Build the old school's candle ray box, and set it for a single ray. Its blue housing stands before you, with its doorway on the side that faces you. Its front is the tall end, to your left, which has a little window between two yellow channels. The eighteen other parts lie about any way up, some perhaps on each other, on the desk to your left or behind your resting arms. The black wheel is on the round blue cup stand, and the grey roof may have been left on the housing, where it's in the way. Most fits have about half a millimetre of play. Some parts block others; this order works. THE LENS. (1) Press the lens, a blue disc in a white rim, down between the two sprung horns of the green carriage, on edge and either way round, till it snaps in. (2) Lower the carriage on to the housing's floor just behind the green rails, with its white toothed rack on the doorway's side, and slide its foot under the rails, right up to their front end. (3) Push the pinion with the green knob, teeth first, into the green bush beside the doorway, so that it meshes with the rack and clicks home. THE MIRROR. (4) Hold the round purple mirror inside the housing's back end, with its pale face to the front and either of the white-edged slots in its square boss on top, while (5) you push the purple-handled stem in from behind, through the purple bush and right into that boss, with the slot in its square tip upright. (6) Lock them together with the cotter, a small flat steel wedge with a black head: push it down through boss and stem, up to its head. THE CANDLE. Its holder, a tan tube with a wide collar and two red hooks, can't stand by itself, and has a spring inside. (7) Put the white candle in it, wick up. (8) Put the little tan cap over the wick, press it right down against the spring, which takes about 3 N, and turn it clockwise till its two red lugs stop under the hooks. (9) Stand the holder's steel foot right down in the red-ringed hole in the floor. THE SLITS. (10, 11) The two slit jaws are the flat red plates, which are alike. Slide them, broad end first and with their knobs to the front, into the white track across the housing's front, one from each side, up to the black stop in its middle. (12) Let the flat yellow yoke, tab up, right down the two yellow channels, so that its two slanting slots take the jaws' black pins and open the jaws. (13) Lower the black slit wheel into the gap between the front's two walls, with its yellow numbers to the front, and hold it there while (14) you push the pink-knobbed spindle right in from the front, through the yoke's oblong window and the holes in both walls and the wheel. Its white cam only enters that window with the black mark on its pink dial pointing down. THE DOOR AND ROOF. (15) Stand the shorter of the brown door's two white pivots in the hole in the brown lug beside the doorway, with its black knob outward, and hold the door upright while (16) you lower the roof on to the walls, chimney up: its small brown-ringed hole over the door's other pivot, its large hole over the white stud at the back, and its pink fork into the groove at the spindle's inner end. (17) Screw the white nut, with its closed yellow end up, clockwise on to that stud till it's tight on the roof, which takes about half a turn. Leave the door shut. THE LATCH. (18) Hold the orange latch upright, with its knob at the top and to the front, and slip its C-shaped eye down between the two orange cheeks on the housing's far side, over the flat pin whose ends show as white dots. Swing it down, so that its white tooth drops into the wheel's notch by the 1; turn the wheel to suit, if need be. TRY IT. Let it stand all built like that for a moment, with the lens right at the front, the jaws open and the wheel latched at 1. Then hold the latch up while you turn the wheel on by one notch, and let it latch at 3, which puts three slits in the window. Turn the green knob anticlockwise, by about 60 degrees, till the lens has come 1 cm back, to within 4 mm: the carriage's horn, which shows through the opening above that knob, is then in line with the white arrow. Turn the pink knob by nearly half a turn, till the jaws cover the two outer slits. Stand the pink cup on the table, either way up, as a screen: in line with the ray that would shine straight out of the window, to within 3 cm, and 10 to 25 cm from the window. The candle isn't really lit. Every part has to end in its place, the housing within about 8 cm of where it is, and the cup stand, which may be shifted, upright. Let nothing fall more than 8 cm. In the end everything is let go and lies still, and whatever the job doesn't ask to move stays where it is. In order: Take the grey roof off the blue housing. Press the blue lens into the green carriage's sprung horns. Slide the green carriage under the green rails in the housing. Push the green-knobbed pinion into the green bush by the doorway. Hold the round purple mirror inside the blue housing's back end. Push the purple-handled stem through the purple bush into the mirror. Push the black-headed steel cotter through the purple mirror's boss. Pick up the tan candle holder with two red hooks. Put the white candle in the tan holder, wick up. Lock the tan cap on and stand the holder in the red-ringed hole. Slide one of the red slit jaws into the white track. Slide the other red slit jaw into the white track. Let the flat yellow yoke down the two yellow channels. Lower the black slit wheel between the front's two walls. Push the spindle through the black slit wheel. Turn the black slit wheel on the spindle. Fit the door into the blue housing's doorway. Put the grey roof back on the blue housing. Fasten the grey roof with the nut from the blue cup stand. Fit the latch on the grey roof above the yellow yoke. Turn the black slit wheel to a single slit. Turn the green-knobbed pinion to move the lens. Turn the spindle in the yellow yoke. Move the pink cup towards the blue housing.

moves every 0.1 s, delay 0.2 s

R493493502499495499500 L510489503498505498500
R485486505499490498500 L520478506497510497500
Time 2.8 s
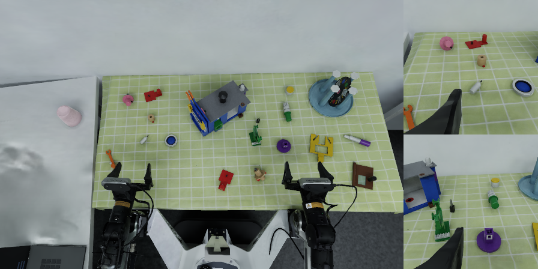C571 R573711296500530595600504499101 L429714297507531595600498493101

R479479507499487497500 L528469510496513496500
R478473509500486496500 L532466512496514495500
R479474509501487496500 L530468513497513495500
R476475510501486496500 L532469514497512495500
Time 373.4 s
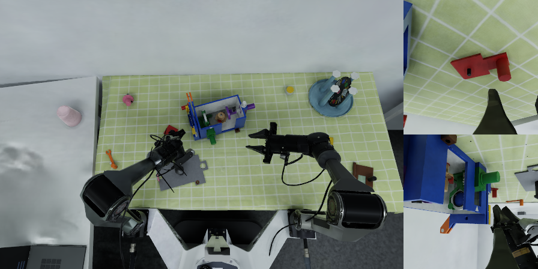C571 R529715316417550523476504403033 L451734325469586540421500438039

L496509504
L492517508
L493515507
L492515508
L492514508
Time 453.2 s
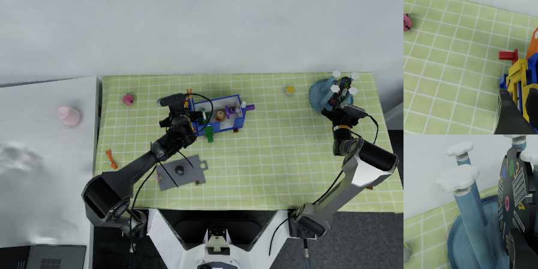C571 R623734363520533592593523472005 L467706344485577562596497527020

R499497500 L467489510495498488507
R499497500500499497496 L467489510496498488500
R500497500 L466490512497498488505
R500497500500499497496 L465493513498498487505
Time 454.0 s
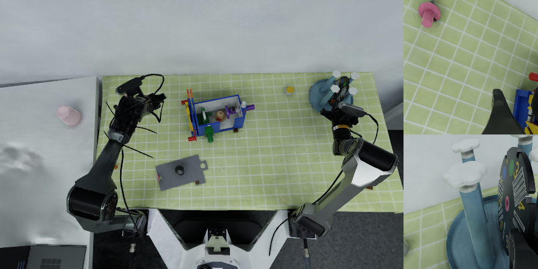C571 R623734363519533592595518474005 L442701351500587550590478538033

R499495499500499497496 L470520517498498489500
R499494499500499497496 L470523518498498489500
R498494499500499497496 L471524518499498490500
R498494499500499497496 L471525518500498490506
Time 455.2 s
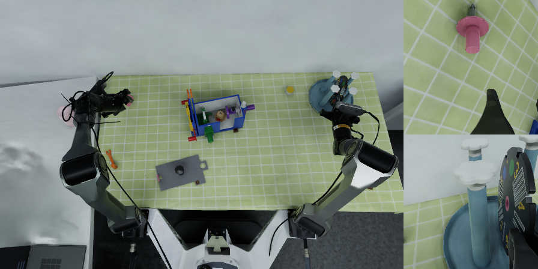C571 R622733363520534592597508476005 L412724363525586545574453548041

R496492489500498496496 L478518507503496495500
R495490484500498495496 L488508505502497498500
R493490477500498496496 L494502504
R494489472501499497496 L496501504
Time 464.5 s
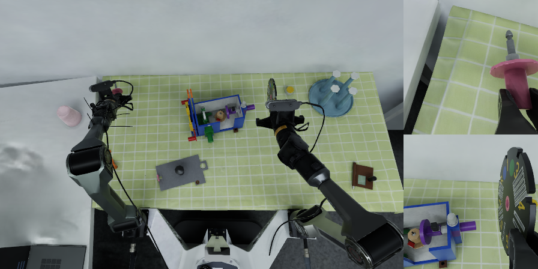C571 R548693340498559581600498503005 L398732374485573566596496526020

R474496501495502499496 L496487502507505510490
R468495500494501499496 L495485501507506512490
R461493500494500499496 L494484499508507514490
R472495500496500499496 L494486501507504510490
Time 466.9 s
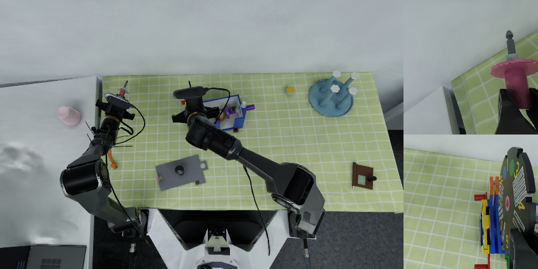C571 R482688338486575564598503519005 L407720367497544590581554476020

R499509499 L530493489506521513490
R499503500 L532495487505522512490
L532496486504522512490
L534498484504522511490
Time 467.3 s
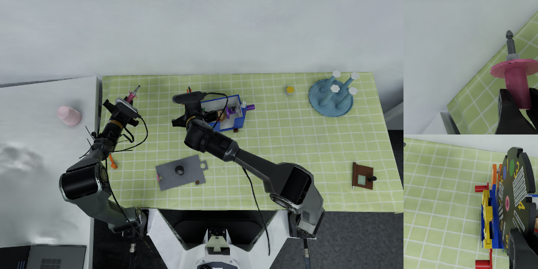C571 R482694337487577563598502519005 L417720363513541590564566461020

L536499482504523510490
L538500479504523509490
L539501477504523509490
L539502476504523508490
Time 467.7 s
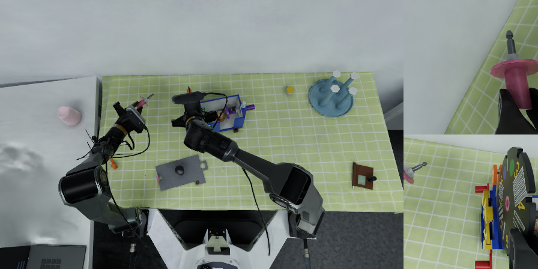C571 R481694337487576563598501519005 L427720357530542586544573449020

L539503475503522507490
L530501482503517504490
L529500484503514503490
L528499486502513502490
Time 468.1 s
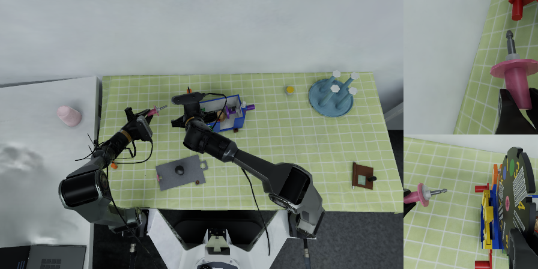C571 R481694337488576563598500519005 L438722349546543578524578442020

L528499486502512502490
L520499490502509501490
L517498494502506500490
L516498497502504500490
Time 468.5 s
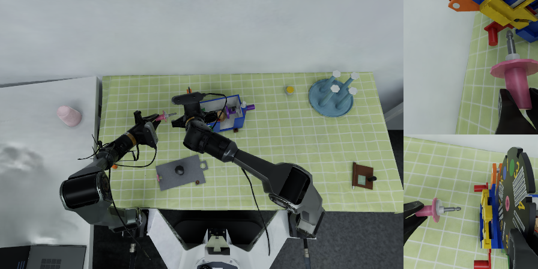C571 R482694337488577563598500519005 L446723345554545571514579440020

L516498497501504500490
L513498498
L509498499
L507499501
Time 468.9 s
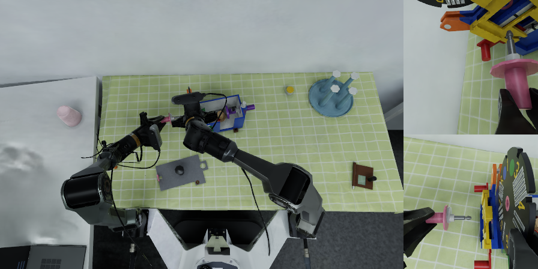C571 R482694337488577563598500519005 L451723343558545569509580440020

L507499502
L508499503
L507499503
L504499502
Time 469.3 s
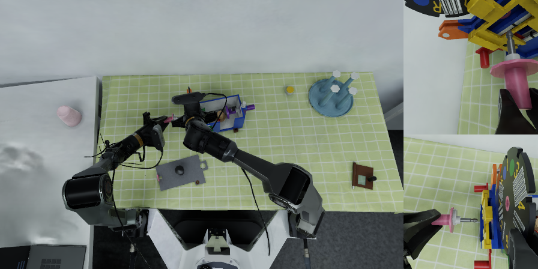C571 R482694337488577563598500519005 L454723343558545568509580440020

L501499502
L500499502
L500499502
L500499502
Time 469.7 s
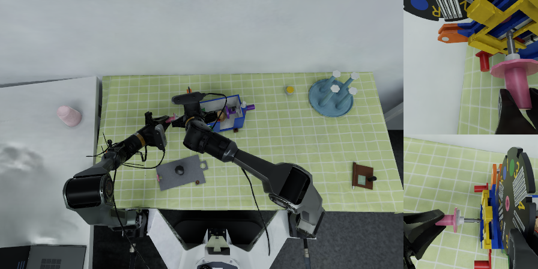C571 R482694337488577563598500519005 L455723343558545568509580440020

hold
hold
hold
hold
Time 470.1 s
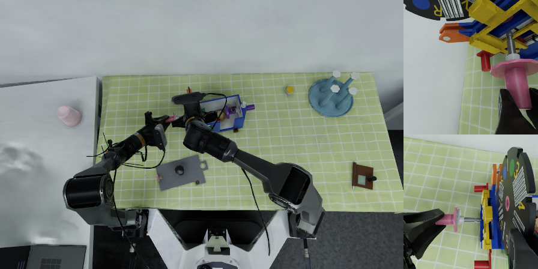C571 R482694337488577563598500519005 L455723343558544569509580440019

R500501499
R499502499
R498503499499500501496
R498504499
R499505499
R499505499
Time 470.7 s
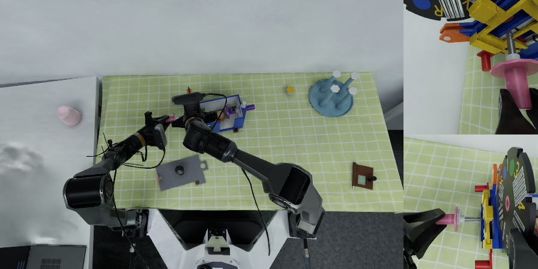C571 R481694337488577563598500519005 L455723343558544569510580441019

R498506499
R499506499
R500506499
R501506500
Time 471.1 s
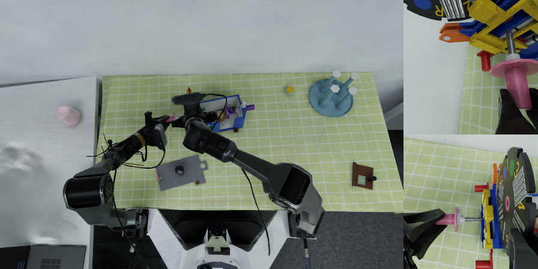C571 R481694337488577563598501518005 L455723343558544569510580440019

R501505500
R501504500
R501504500
R500504500
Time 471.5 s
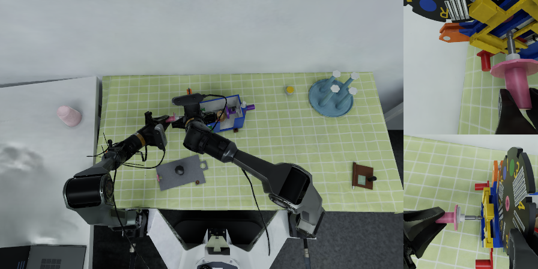C571 R481696337488577563598500518005 L455723343558544569510580440019

R500504500
R500504500
R500504500
R500504501
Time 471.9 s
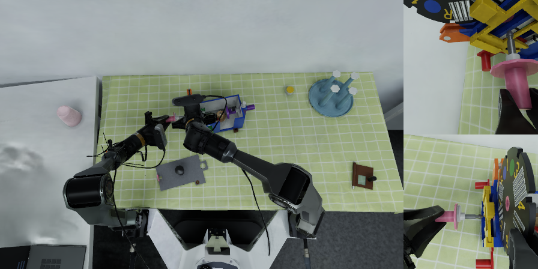C571 R481697337488577562598501518005 L455723343558544569510580441019

R500503501
R500503500
R500502500
R500502500
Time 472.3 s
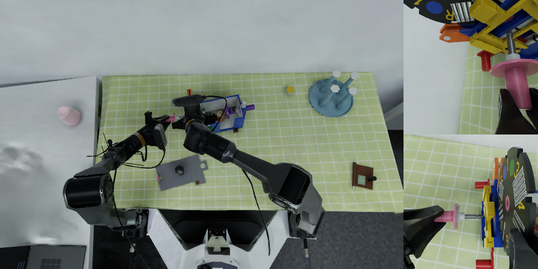C571 R481697337488577563598501518005 L455723343558544569510580441019

hold
hold
hold
hold
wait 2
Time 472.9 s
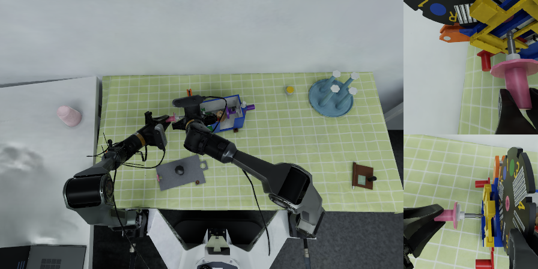C571 R481698337488577562598500519005 L455723343558544569510580441019

hold
R500507500 L502500500
R499516501 L504499501
R499523501 L505499501
R499526501 L504500501
R499519501 L502500501
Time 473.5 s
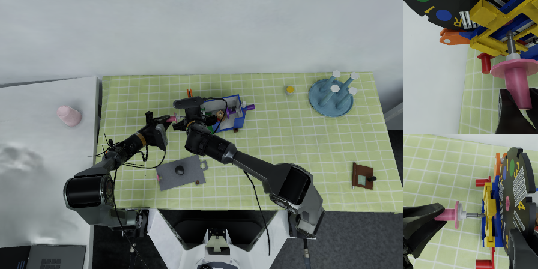C571 R481701337487577563598501519005 L456722343558544568510580441019

R498517501 L501500501
R498518501500500499496 L501500502500499500490
R498519501 L502500502
R499517501
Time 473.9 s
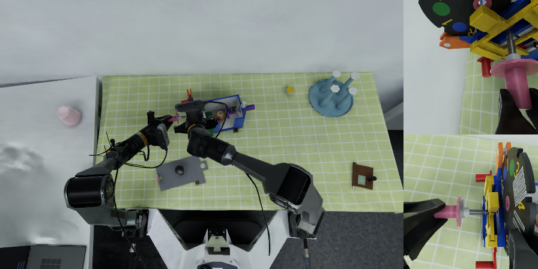C571 R481706337487576563598501519005 L458722343558544568510580441020

R499516501 L501501501
R499515500 L501501501
R499513500 L501501501
R499514500
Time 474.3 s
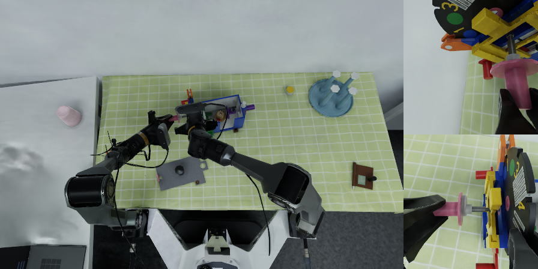C571 R481710337487576563598501519005 L459722344558543569510580441020

R500514501
R499514500
R499512500
R499509500
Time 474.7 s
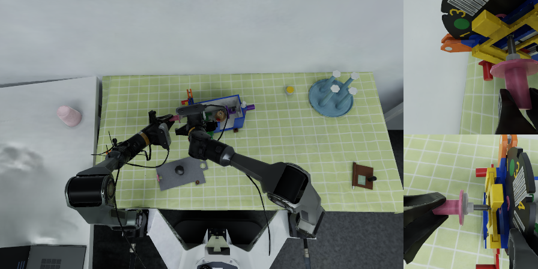C571 R481712337487576564598501519005 L459722344558543569510580441020

R500508500
R500507500
R500507500
R500506500
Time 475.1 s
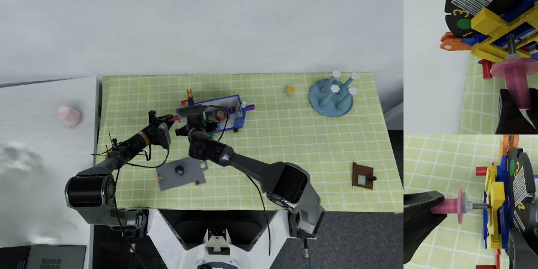C571 R481713337487576564598501519005 L459722344558544569510580441020

R500506500
R500504500
hold
hold
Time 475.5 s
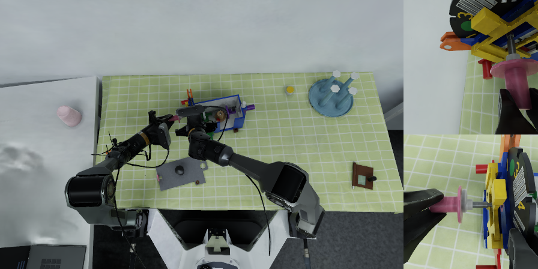C571 R481714337487577563598500519005 L459722344558544569510580441020

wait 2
L501500500500499500490
L502501500
L502501500500498500490
L502501499
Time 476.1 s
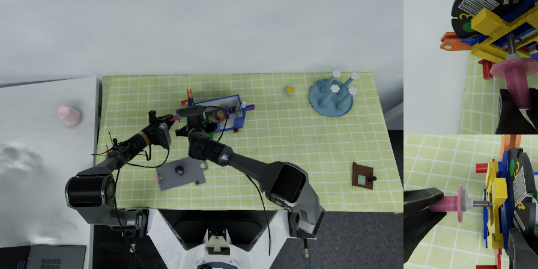C571 R481715337487577563598500519005 L459722344558544569510580441020

L502502499499498501490
L502502498
L502501498
L503500498500500500490
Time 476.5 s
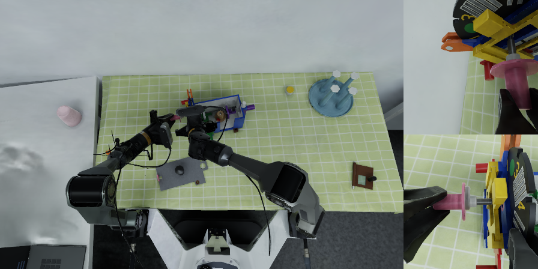C571 R481715337487577563598500519005 L460722345556544570511580441020

L504500497
L505499497
L507499498
L508500499
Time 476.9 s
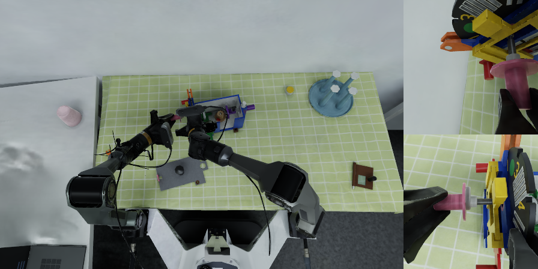C571 R481715337487577563598500519005 L460722345555544571511580441020

L510500499
L512500499
L511500498
L510500498
